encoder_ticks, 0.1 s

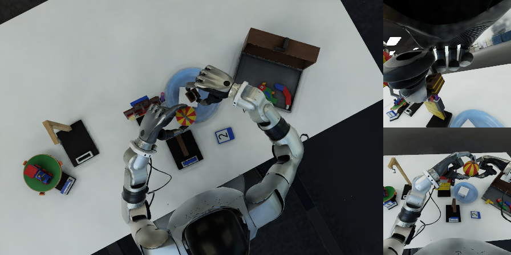R joints -28 -48 8 -9 -9 -2 40, 330 -95 222, 0 69 -73, -89 -33 -31, 30, tips -6 -69 137, -7 -113 134, 5 -76 88, 19 -80 86, 30 -85 75. L joints -25 15 -15 -21 7 7 -26, 280 -44 282, -16 -95 -25, 76 -28 59, 48, tips -6 67 137, -7 129 135, 7 79 84, 22 81 85, 36 82 77. Camera 183 -22 1339, 6 -3 -100, -40 -92 0
1728,1497,2143,1949,1946,2022,2500,30,-6,-69,137,-7,-113,134,5,-76,88,19,-80,86,30,-85,75,1759,2223,1875,1804,2128,2125,1750,48,-6,67,137,-7,129,135,7,79,84,22,81,85,36,82,77

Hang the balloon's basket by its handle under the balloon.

1722,1492,2156,1981,1976,1943,2535,0,-6,-69,137,-7,-113,134,5,-76,88,19,-80,86,30,-85,75,1759,2223,1875,1804,2128,2125,1750,0,-6,66,137,-7,129,135,7,79,84,22,81,85,36,82,77
